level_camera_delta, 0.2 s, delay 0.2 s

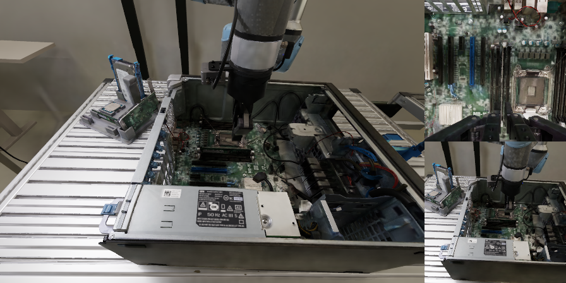R 72 285 302, 0 100 0, 2 0 100, 9. Camera 391, 3 72 69, 100 -4 0

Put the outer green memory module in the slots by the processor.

R499486499500500500501
